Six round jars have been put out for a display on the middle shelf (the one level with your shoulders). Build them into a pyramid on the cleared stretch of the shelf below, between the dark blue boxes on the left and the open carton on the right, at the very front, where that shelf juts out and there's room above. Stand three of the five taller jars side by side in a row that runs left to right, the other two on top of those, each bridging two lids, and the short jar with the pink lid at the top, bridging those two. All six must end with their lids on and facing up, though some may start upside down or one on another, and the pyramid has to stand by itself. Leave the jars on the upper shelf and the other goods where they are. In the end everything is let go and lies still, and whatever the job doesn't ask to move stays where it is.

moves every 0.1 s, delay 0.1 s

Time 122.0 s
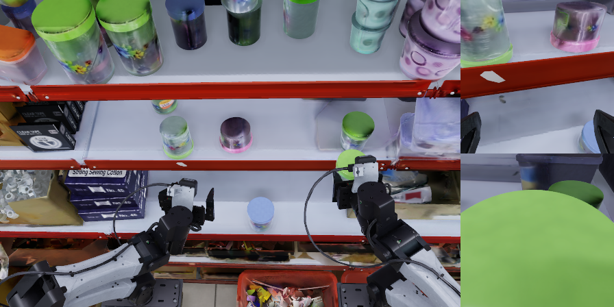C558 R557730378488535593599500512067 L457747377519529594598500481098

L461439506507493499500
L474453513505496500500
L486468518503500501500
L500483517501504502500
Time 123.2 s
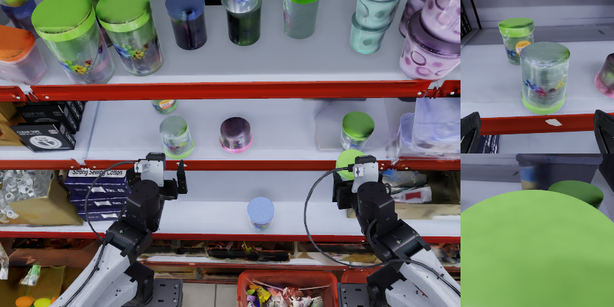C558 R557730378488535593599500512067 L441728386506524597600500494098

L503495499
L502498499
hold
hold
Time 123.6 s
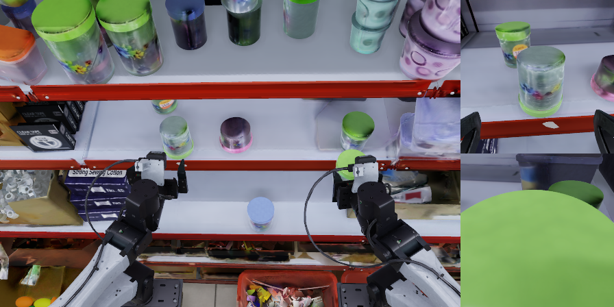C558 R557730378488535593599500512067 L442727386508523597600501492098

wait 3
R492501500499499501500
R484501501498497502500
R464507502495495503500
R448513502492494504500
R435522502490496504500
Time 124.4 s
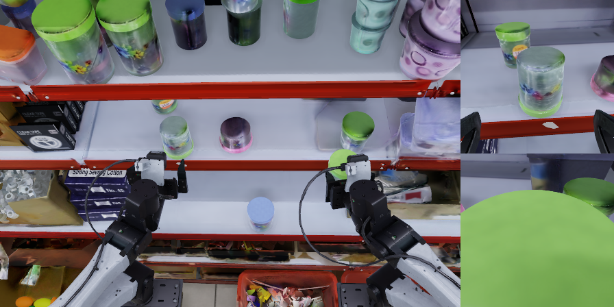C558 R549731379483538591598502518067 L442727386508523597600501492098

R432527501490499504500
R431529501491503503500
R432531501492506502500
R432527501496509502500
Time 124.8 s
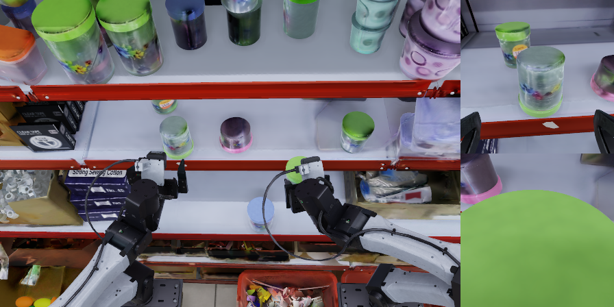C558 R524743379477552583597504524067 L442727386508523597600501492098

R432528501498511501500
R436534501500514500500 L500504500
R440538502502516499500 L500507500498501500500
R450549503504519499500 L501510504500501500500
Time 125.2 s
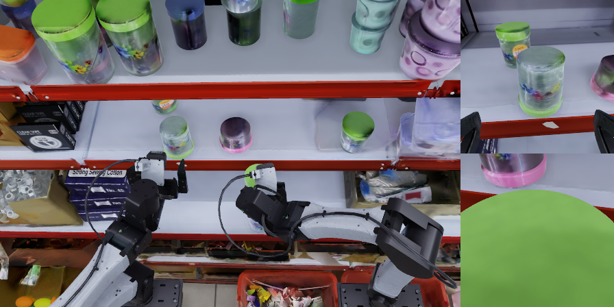C558 R499754380484557581598503517067 L442727386508523597600501492098

R456556504507521499500 L501512509503501499500
R463562505511522499500 L502514520510501499500
R465563505514522500500 L502527529511501500500
R474562506516519501500 L503537536511501503500
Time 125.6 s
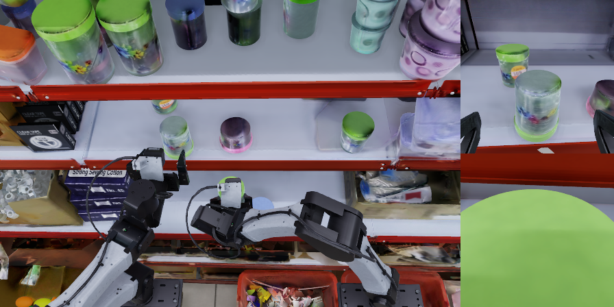C558 R482775382502555584600497499067 L443722391509506599599495491098

R481559507516516503500 L504541539510501505500
R497557509513512501500 L503543538505501507500
R506556509510509500500 L502543534501501508500
R513553508507507499500 L501531527500501506500
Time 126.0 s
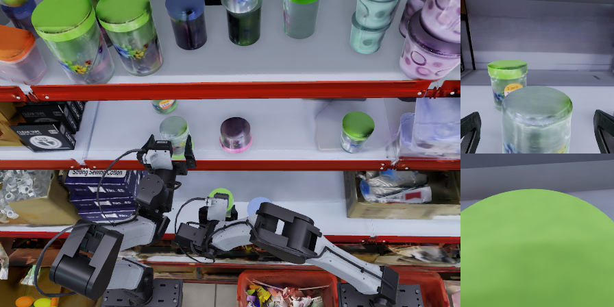C558 R475797385514546587599499484067 L445729406508489599600496492098

R515550508505505498500 L501517525500501504500
R517541508504505497500 L500507517
R518534507503504496500 L499503511
R515527505504503497500 L499503505
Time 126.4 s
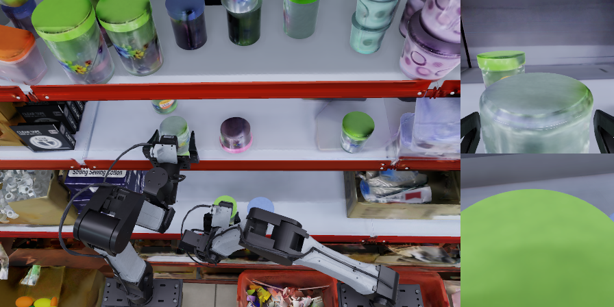C558 R477812387518545588598500480067 L446735414508489599600500491098

R513523503504502497500 L498503502
R514520502503502496500 L497503500
R514518502503502496500 L497503500
R513515502503501496500 L497503500
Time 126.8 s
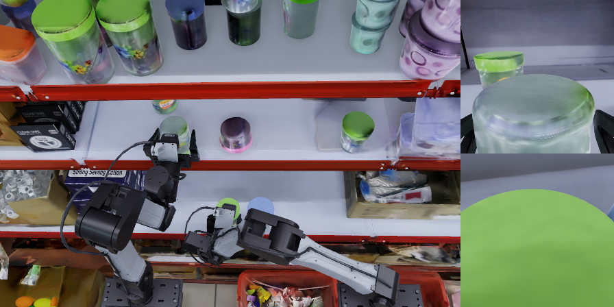C558 R479818389519544588598501478067 L446735414509489599600500491098

R512513501503501496500 L497503500
R512510500502501495500 L498503500
R512509499502501494500 L499503499
R512508499502501495500 L499502499
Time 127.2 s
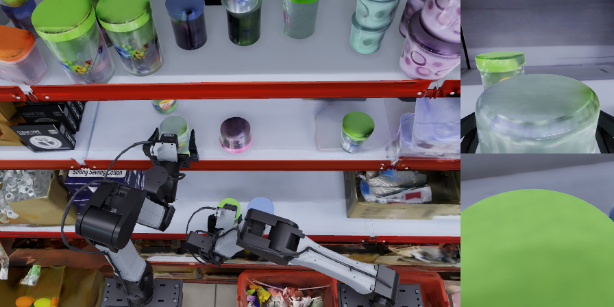C558 R479820389519544588597502478067 L445735415509489599600500491098

R512508499502501495500 L499502499
R512508499502501494500 L499502499
R511507499502501495500 L499502499
R508504499502500496500 L500502499
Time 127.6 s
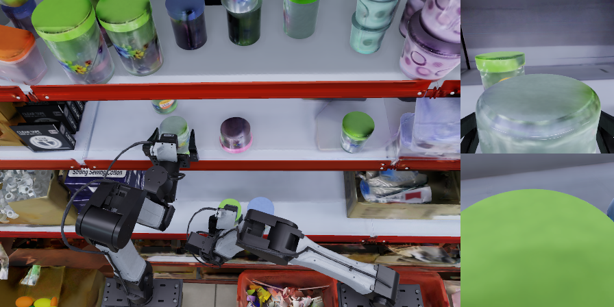C558 R480821389520543588597501477067 L445735415509489599600501491098

R505501500 L500502499
R504500499 L500502499
R503501499 L500502499
R502501499 L500502499
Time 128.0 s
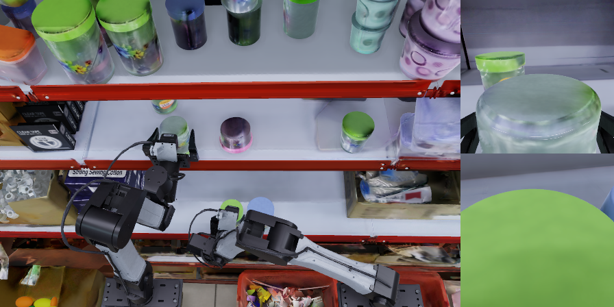C558 R482821389521541589597499477067 L445735415509489599600501491098

L500502499
L500502499
L500502499
hold
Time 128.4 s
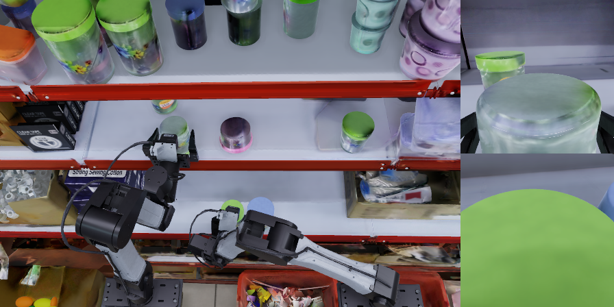C558 R482822389522541589597498477067 L445735415509489599600501491098

hold
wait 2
R499500500499500501514 L500500500500500500494
R499499500499500501513 L500500500500500500494
R499499500499500501508 L500500499500500500488
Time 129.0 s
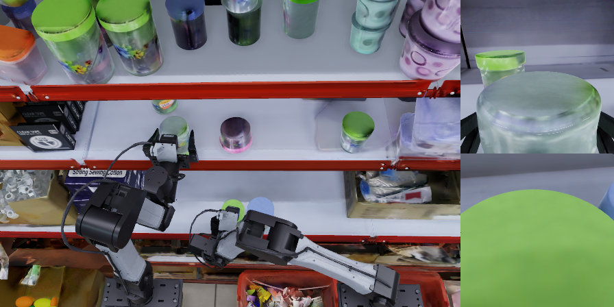C558 R482822389522541589597498477076 L445736415509489599600501491094

L500500500500500500488
L500500500500500500488
L500499500500500500488
L500499500500500500488
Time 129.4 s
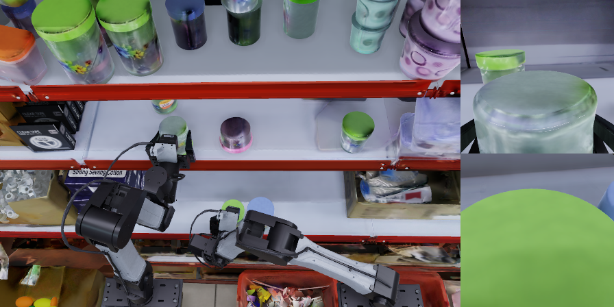C558 R482822389522541589597497477080 L445736414509489599600501491080

L500499500500500500488
L500499500500500500494
L500499500500500500494
R499498500 L500499500500500500494
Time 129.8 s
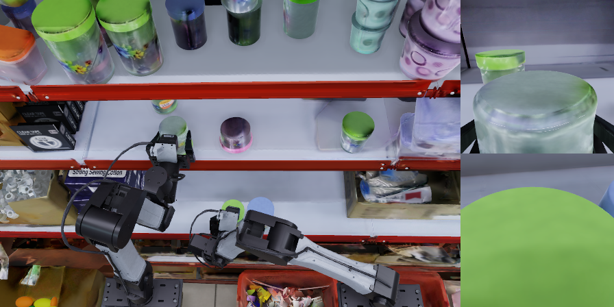C558 R482822389521541588597498478080 L445736414509489599600501491078

R499498500 L500499500500500500504
R498498499
R497497498
R495496494 L500498500
R492495491 L500496500501500499500
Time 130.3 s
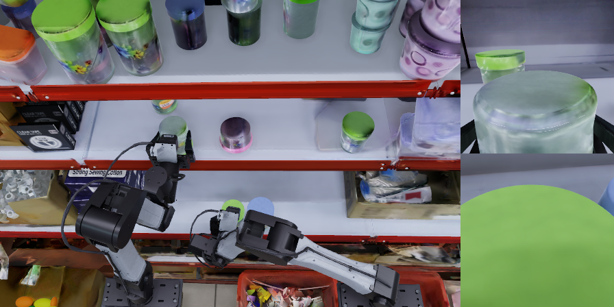C558 R483823389522542588597497477080 L445736414509489599600501491078

R487489486502499504500 L500492501
R481482481502499506500 L500488502502500499500
R477473472502496506509 L500481502
R473465468503494508509 L501475502503500499500
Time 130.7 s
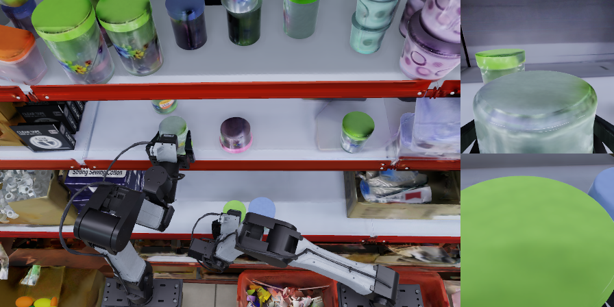C558 R484822385524543587597493477082 L445736414509491599600501491078

R480455468500489508514 L501471498504500498500
R493452468497485505510 L501467495506500498500
R511446478492482501505 L500469486506499498500
R523441486488480497500 L499474478504499498500
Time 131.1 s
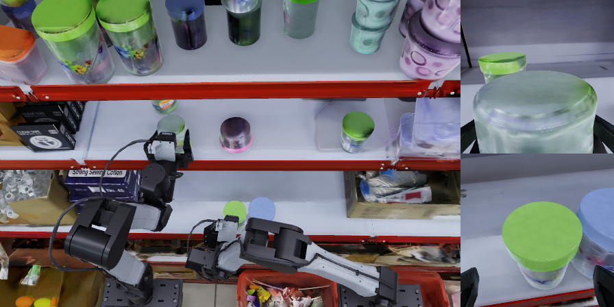C558 R480808375510545589599504487097 L445731413509492599600501491078

R533439492487480495500 L498481465
R538440498487480495500 L496487457501499499500
R542444500488481495500 L496490451499498499500
R541447498490480496500 L495489447498498499500
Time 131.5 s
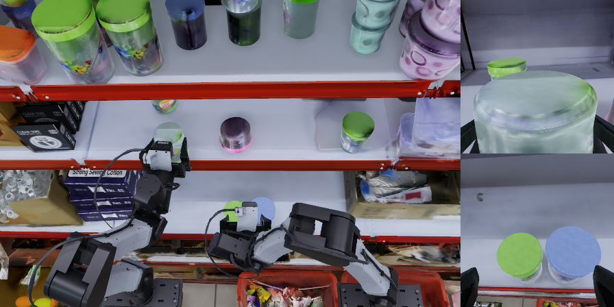C558 R493785373495555584600506503097 L444727401511494599599502490078

R539448496492479498500 L496489453493500499500
R539449495494479498500 L497489460488501499500
R543453496497481498500 L502487474482502498500
R545456497500482499500 L507473485481502495500
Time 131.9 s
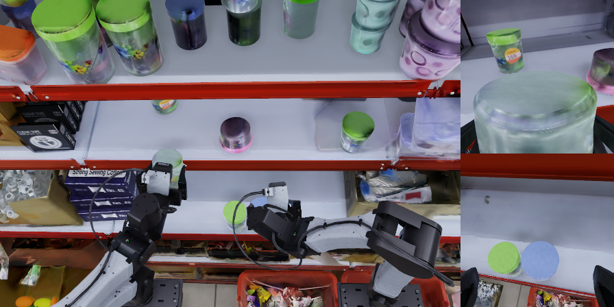C558 R510764373481560578598509517097 L444733384513516598599508485078

R550463498502486498500 L508469494486501493500
R554468499504489498500 L509476499490500492500
R556471501506494498500 L508482501496500492500
R558471502507497497500 L507485502499501493500
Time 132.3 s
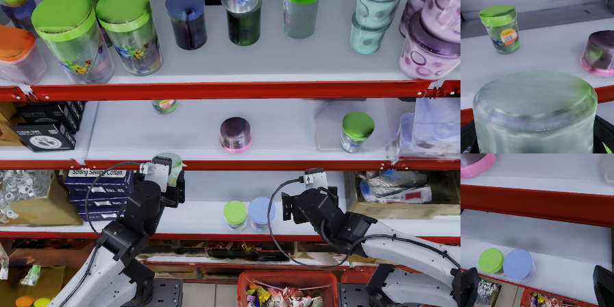C558 R532749374475556579597512522097 L444729380513535593598506484078

R559471503509500495500 L506485502502501494500
R560470503510503494500 L506484502502501494500
R554473506510505493500 L504484502502500495500
R549474509510505492500 L504484502503500495500
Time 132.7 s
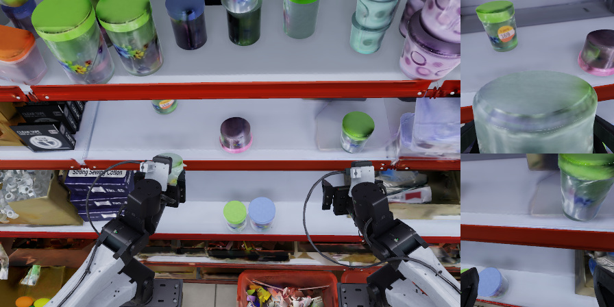C558 R557736376486545588599509511097 L445729380514536592599504483078

R531481516506502492500 L503488502502500496500
R516483522505499493500 L503494501
R500486523503495495500 L503496501
R494489521501494497500 L502497500
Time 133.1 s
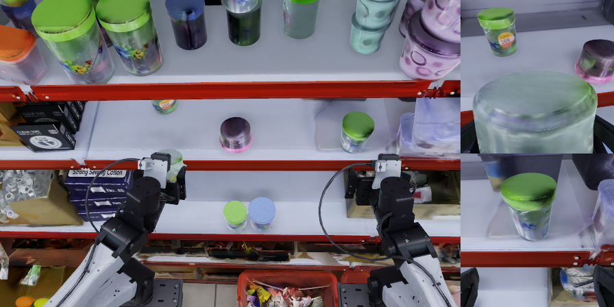C558 R571732381499539592600502500097 L446726381515535593599501483078

R492488514501494498500
R493486509502495499500
R494486506503496500500
R494485505503496500500
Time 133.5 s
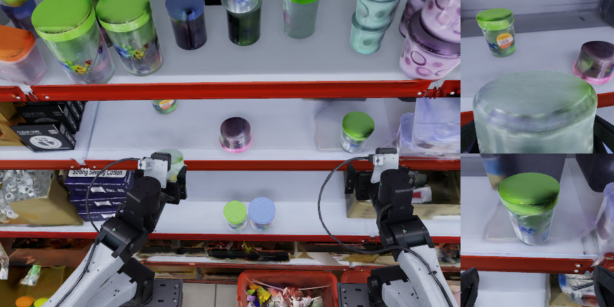C558 R571733384497541591600500503097 L446726381516535593599500483078

R494486505503497500500
R495486505503497500500
R496490504502498500500
R496495502
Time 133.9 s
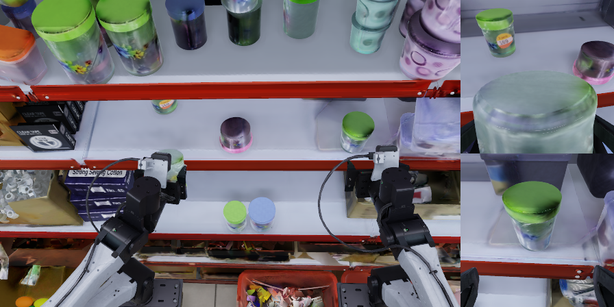C558 R571730384496539592600501504097 L446726381516535592599500483078

R498498501
R499499501
hold
hold
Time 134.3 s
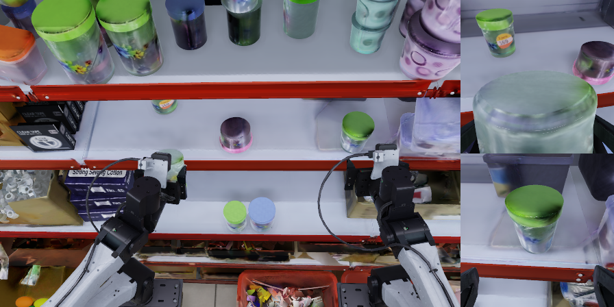C558 R570729385495538592600500505097 L446726381516534593599500483078

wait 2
L503503500499502505500
L506505500498503509500
L514512499495507521500
L519518498492510531500
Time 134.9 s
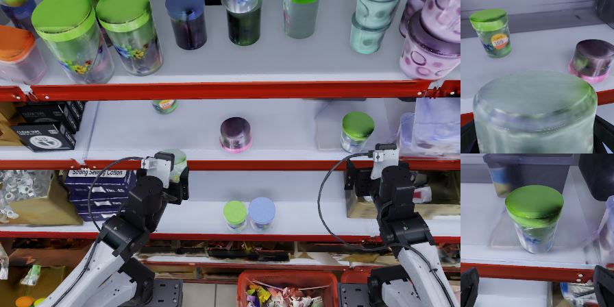C558 R570729385495538592600500505097 L449726380518536591598503479078

L523523498492513542500
L524524499493514548500
L523523499496516552500
L522523499498517554500
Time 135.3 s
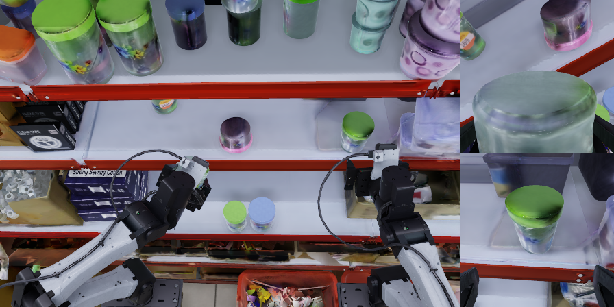C558 R570729385495538592600500505097 L461735379517554583583537459078

L521519500501517554500
L522519501502518555500
L521519501503518556500
L521518501504518557500
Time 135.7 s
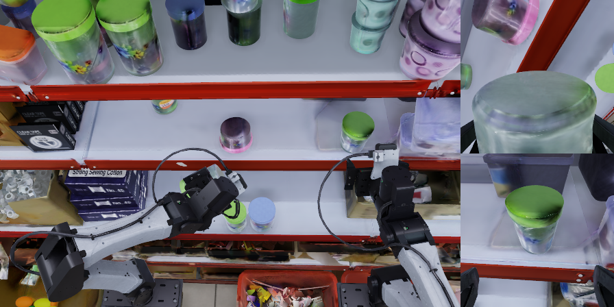C558 R570729385495538592600500505097 L473743377504562578542570442078

L519520503505518558500
L517522505506517558500
L511525507506516558500
L508527509506515559500
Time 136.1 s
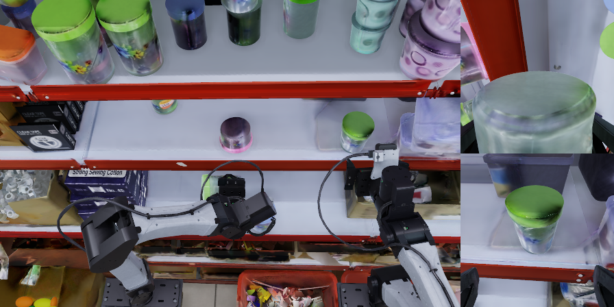C558 R570729385495538592600500505097 L483753377488558580485579440078

L505528511506514560500
L505529511506514560500
L505529511505514560500
L506528511505514560500
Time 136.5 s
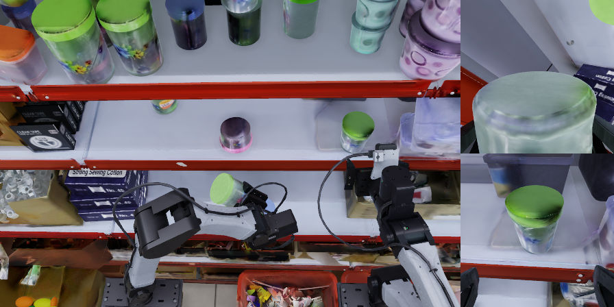C558 R570729385495538592600500505097 L488766379471544585436557449078

L506528512504513556500
L506529512504511552500
L503531511503508541500
L501533511503505531500
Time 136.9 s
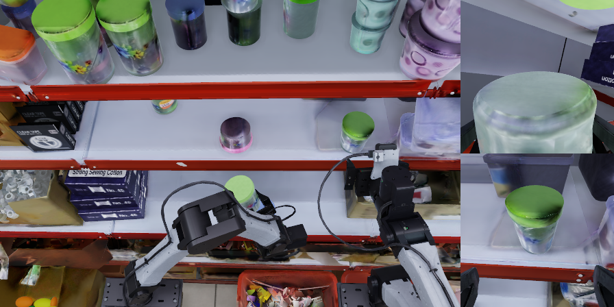C558 R570729385495538592600500505097 L492780382464527589411517459078

L498530509503503520500
L497528509504501512500
L494522508503500509500
L492519507503499508500
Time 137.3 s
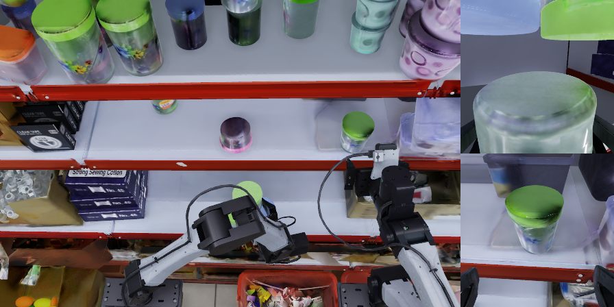C558 R570729385495538592600500505097 L494791384463521591408503462078

L490515507502499508500
L489514507503499506500
L488509506503499506500
L488506505502499507500
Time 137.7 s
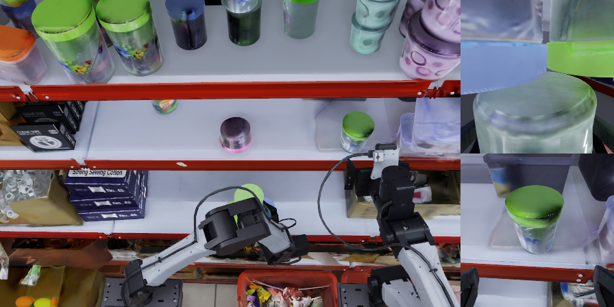C558 R570729385495538592600500505097 L495797385463520591408503462078

L489503505502499507500
L489501505502499507500
L488501504502499506500
L487501503502500507500
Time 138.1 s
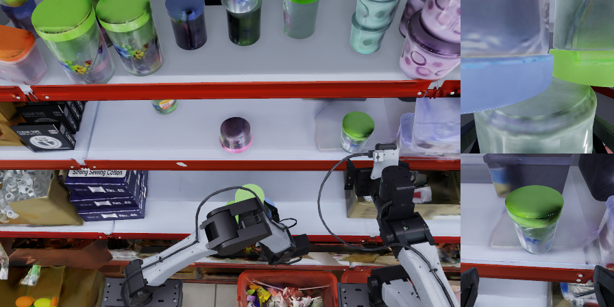C558 R570729385495538592600500505097 L496798385463520591408504461078

L486501503502500507500
L485501503502499508500
L485502502501499508500
L491502501501500505500
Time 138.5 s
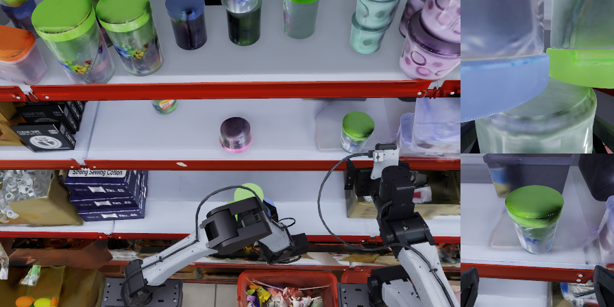C558 R570729385495538592600500505097 L494798386462518591408501461078

L496500500
L498500499
hold
hold
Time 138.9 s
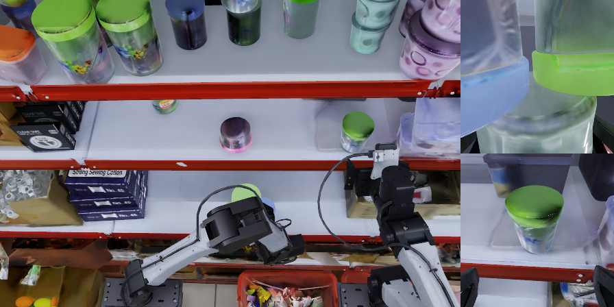C558 R570729385495538592600500505097 L492798386461516591408498461078

hold
L500499500500500500520
L500499500500500500520
L500500500500500500512
